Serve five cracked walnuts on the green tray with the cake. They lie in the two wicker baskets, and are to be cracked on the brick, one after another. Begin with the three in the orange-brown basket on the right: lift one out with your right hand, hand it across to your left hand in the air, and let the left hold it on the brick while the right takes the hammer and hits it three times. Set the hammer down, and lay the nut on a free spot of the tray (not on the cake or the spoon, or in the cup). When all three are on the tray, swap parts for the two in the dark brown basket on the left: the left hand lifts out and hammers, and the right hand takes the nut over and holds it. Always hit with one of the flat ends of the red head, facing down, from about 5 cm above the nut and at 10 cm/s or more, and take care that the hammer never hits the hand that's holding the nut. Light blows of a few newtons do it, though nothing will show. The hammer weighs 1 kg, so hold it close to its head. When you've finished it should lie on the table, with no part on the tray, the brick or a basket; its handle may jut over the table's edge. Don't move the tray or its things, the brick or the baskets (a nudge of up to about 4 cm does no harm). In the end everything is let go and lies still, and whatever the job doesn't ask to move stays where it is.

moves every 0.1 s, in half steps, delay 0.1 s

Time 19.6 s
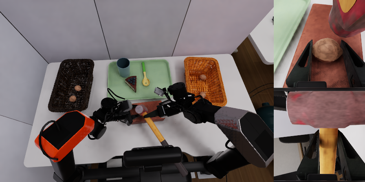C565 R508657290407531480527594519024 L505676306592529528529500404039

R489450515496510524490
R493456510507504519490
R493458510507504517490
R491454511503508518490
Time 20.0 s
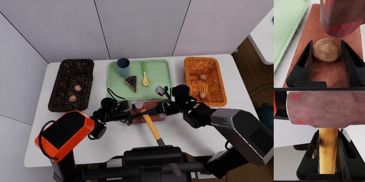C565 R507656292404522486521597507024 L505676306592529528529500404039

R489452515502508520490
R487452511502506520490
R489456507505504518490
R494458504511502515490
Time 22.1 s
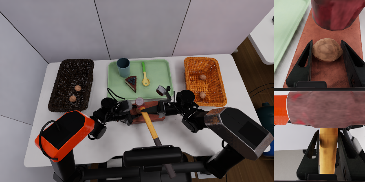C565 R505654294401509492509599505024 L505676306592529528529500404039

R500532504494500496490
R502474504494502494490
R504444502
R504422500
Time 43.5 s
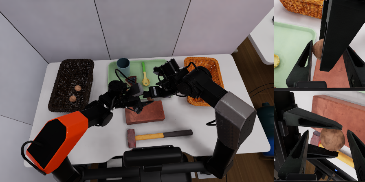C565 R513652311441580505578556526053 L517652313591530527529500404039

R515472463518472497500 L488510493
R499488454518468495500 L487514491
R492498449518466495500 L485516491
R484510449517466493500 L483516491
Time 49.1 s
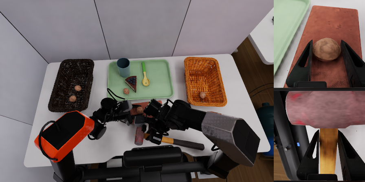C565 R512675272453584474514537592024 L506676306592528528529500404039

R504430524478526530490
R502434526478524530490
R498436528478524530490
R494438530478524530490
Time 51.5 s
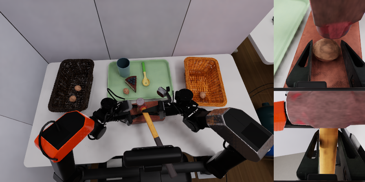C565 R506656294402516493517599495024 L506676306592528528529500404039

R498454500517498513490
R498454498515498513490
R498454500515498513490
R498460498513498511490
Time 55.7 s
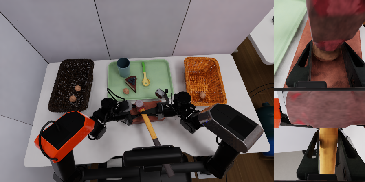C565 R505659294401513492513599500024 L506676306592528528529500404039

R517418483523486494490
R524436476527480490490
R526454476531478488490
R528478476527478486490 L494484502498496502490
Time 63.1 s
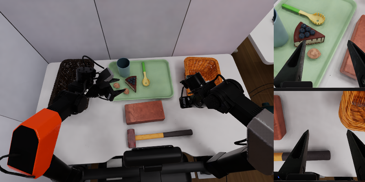C565 R561659309502594533600495507053 L482652328577546544551498414059

R561502543502540498500 L537492465502512494500
R563502543502542498500 L539492463505512492500
R561504545500542500500 L539494463505512492500
R561510543496540500500 L539498463503512492500
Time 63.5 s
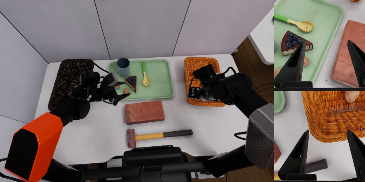C565 R573658317512594533597495478053 L489650322582541540545498411059

R561516543494540502500 L539498465503512492500
R557526540488540503500 L539498465504512494500
R551532536484536505500 L537498467504512494500
R530528526486522503500 L526500476502508496500
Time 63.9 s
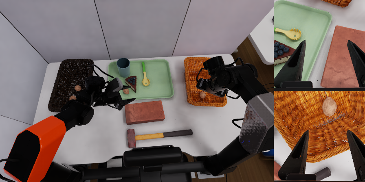C565 R585661324519595524588495453053 L495649317586536536539499408059

R521534520484516505500 L522502480500508496500
R517536515481514509500 L524500480500508496500
R523534516481516509500 L526502478500508496500
R515526511486510505500 L519504483500506498500
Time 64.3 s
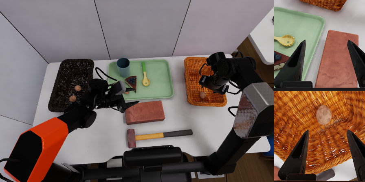C565 R589666327517598512582493444053 L499648313589533533534500406059

R507524509488506505500 L515504487500506498500
R502524506487504507500 L515504487
R504522504488504505500 L515504487500504498500
R504522504490504505500 L515506487
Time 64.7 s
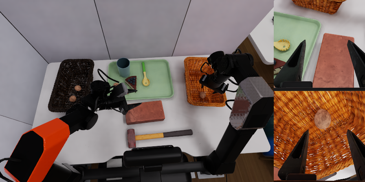C565 R591670328513599503580491441053 L502648311590531530532501405059

R504520504490504505500 L513506489500504498500
R506518504490504505500 L513506489
R504518504490502505500 L513506489498504500500
R504512504494502502500 L511506491
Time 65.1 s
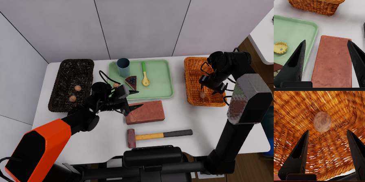C565 R591673328510599496579490440053 L504648310591529529530501405059

R502508502 L506504494
L504504496
L504504496
L504504496
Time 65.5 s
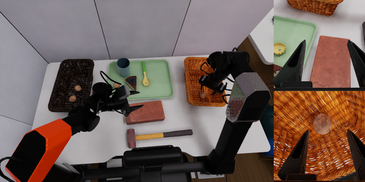C565 R591674328509599494579489440053 L504648309591529529530501405059

L504504496
L502504498
hold
hold
hold
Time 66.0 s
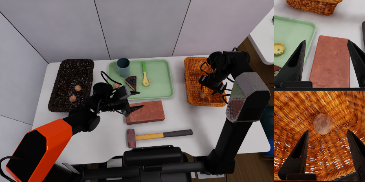C565 R591674328509599494579489440053 L504648309591529528529501404059

hold
R498520502
R496540502
R496544498
R498538496
R498528498
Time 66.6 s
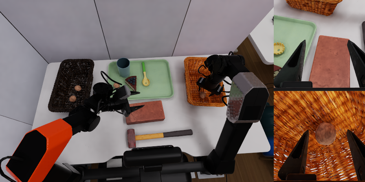C565 R591681329509599494579489440053 L504648309591529528529500404059

R498522498
R498512500500500500460
R498506500500500500460
R500502500500500500461
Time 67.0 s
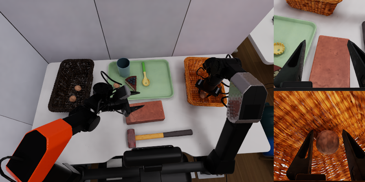C565 R591685329509599493579489440035 L504648309591529528529500404059

R500500498500500500471
R498500498500500500471
R498500500500500500471
R494468500508494505490
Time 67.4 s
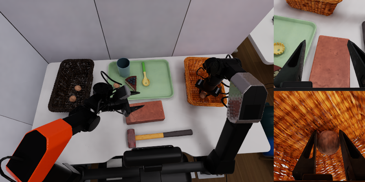C565 R591685329509599494579489440030 L504648309591529528529500404059

R488434499517486509490
R476400498529480514490
R468382500533478516490
R452386492531476518490
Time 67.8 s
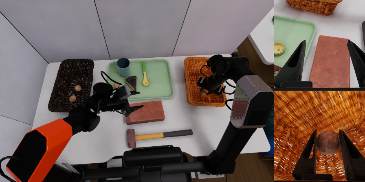C565 R588674328502600503585500447030 L504648309591529528529500404059

R440396492529474520490
R431426487519474519490
R429450487511476517490
R431466485507478515490
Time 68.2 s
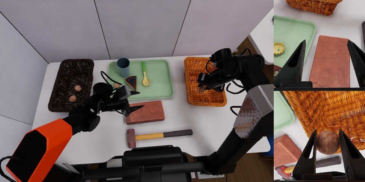C565 R576658326487598517591519463030 L504648309591529528529500404059

R429480485503478512490
R427488483501478512490
R423494484501478514490
R453496490501486508490
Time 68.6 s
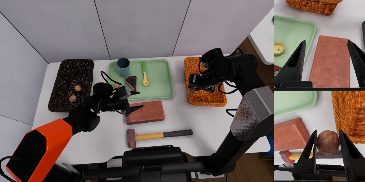C565 R562654323475596515593528477030 L504649309591529528529500404059

R453498490503486508490
R439498487503484512490
R421496482503480514490
R451498488501486508490
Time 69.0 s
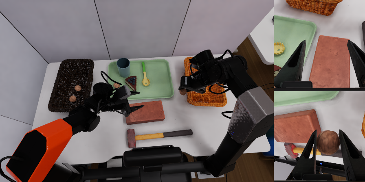C565 R551654321467593514593535487030 L504649309591529528529500404059

R451498488503486508490
R439498487505484512490
R423498480505480514490
R453500486503488508490
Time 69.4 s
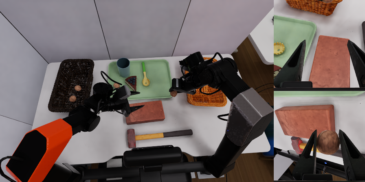C565 R539654318458590512591542498030 L504649309591529528529500404059

R453500488505488508490
R437498487505484512490
R427498483507480515490
R451500488505486510490
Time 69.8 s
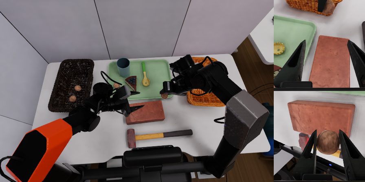C565 R528653316451586511587549509030 L504649309591529528529500404059

R461502489503490508490
R463500491503490508490
R463500491504490506490
R468502494502492504490
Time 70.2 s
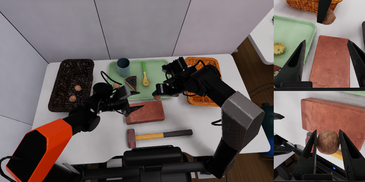C565 R520653314445583510583553517030 L504649309591529528529500404059

R474502494502494504490
R478500496502494504490
R480498497502496504490
R482500495502496504490
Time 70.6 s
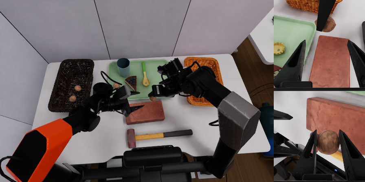C565 R516653313442581509581555520030 L504649309591529528529500404059

R482500495502496504490
R482500495502494504490
R486498497
R494500500
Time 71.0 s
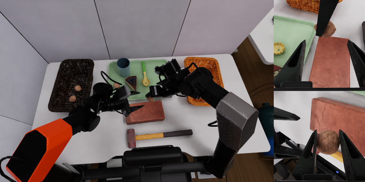C565 R513653312440580508579557523030 L504649309591529528529500404059

hold
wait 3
L524506506
L549514514
L557520514
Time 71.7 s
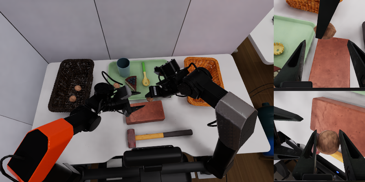C565 R513653312440580507579557523030 L507649310591530528530500405059

L551520514
L537516511
L531510510
L519506507500500500460
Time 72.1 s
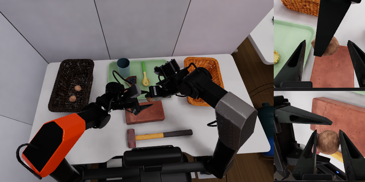C565 R512653312440580507579557523030 L515652312591530528529500404059

L510502503500500498460
L504498500502500498460
L504496500502500500465
L504496500502500500465
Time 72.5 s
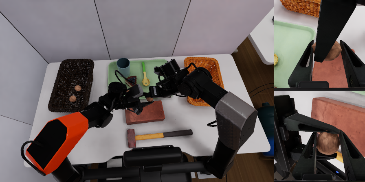C565 R512653312440580507579557523030 L516653313591530528529500404036

L502496500500500500465
R500498500500500500525
R500498500500500500525
R500498498500500500520
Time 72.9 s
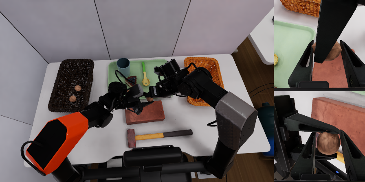C565 R512653312440580508579557523042 L517653313591530528529500404036

hold
R515484491502496498500
R527464486506490496500
R522464474512480497500 L494504498
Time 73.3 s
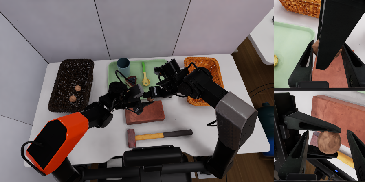C565 R513652311441580506579556526053 L517653312591530528529500404036

R513468463518472497500 L490510495
R501488454518468495500 L486514493
R490498449516466495500 L485518491
R486508449516466495500 L483516491
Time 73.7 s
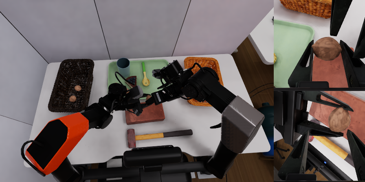C565 R514648304442581503572550548053 L516655311591530528529500404036

R484516451516466495500 L481518491
R481522452519466493500 L479520490
R481524454519468493500 L477522490
R483528455516466495500 L479524490
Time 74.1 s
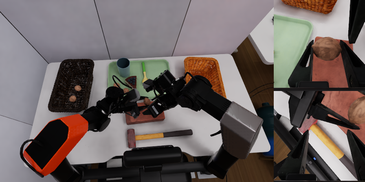C565 R510652295445583499559540570053 L513658310591530527529499404036

R485530457516466495500 L479526490
R487534461519468493500 L481528489
R485536463519466493500 L479530490
R487540465517466493500 L481530491
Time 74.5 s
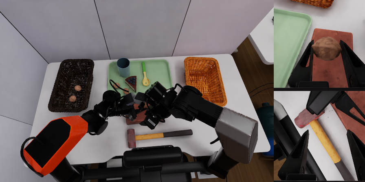C565 R507658286448585497541528586053 L510663307592529528529500404036

R486542467517466493500 L482530493
R488546467517468493500 L484534493
R488548467517468493500 L486538493
R490548471515470493500 L488536495
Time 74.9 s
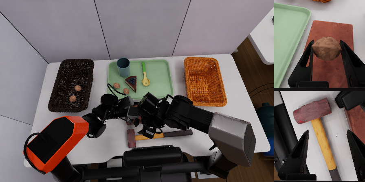C565 R504665280451587496520515597053 L507667306592529528529500404036

R492542475513474493500 L490534495
R495536482510478495500 L492528497
R499522490506488496500 L494518498
R498518494504492496500 L494516500
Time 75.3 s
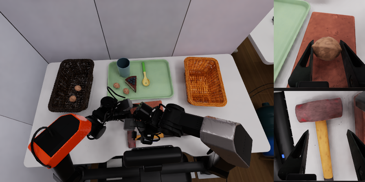C565 R502671276454589495503507600053 L506672305592529528529500404036

R496516494506490496500 L496512500
R499520492506490496500 L496516500
R499520492504490496500 L496514500
R499518492504490496500 L496514500
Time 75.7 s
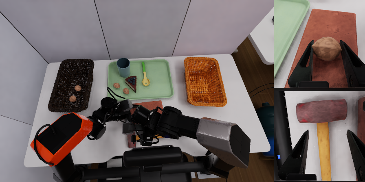C565 R501674274456590496497503600053 L506674305592529528529500404036

R498518494504492496500 L496514500
R500518494504492496500 L496514500
R500512496 L496510500
R502506498 L496506500
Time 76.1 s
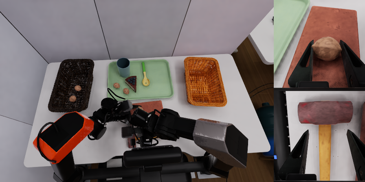C565 R501677273457590496491501600053 L506675305591529528529500404036

L496504500
L496502500
L496504500
hold
hold
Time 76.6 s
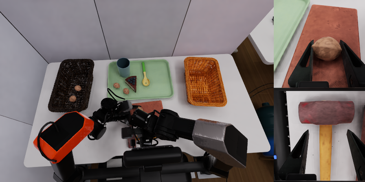C565 R501677273458591496490500600053 L505676305591530528529499404036

hold
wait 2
R506522500501500490500 L500502500
R512544501504500478500 L500504500
R510554499501498480491 L500504500
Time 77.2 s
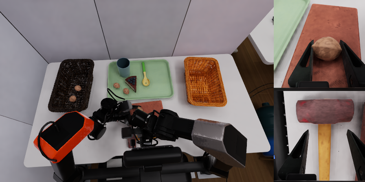C565 R502679273461592497491499600053 L505676305591530528529499404036

R504552494499498488491
R502540498498500494494
R502532498
R500518498500500498460
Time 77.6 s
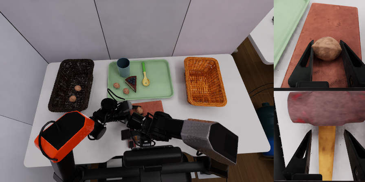C565 R503687273468595497490500599045 L505677305591530528529499404036

R500510498500500498460
R500504498500500500470
R498502500500500500478
R498502500500500500477
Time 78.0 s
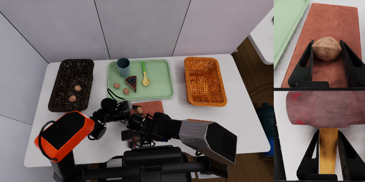C565 R503689273469595497490500599024 L505676305591530528529499404036

R498502502500500500477
R510476495488510505490
R523448490477518512490
R521454492481514511490
R520438498483514515490
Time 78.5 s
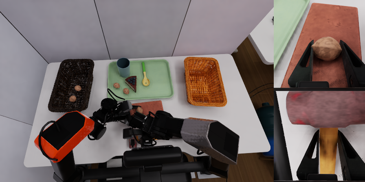C565 R506688271469594490496509599024 L505676305591530528529499404036

R508418505480520527490
R507406511478526532490
R509406515478526532490
R509414515476524532490
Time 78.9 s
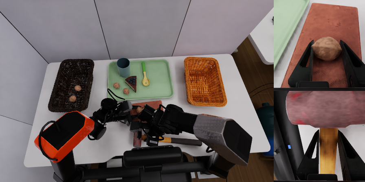C565 R511680271460589479509526596024 L505676305591530528529499404036

R509420519476524530490
R506426523476524530490
R502428524478524532490
R500432526478524530490
